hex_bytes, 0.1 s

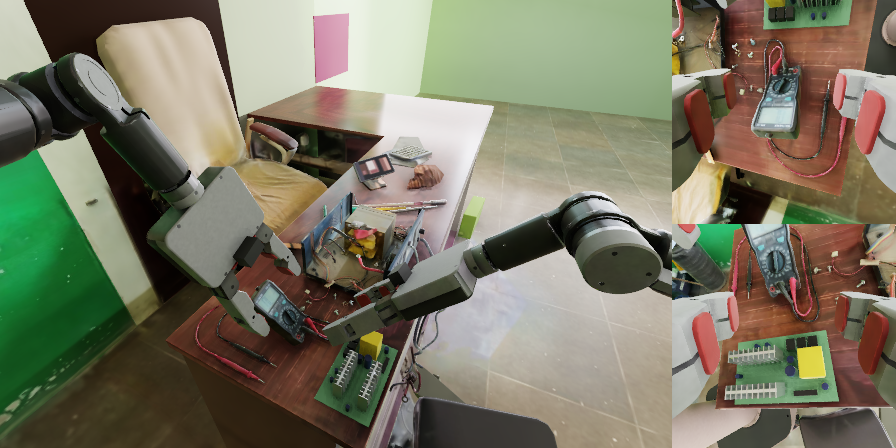R 23 510 407, -68 70 20, 51 26 82, 106. L -112 460 411, 31 93 18, -40 30 -86, 106. Base. Camera 617, 0 58 82, 100 0 0

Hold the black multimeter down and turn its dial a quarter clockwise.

80080080080080080000180080080080080080000280483D7F1
